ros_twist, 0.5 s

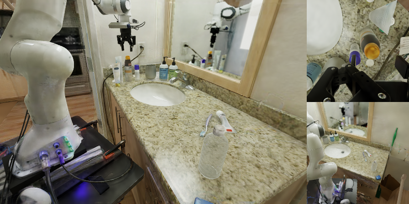R 615 335 230, 2 1 -100, -27 96 0, 71. Camera -97 -567 382, 67 60 -45, 67 -74 1

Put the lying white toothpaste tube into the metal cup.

twist: {linear: {x: 0.095, y: -0.261, z: -0.059}, angular: {x: 0.18, y: 0.15, z: -0.89}}
gripper: {position: 0.070}
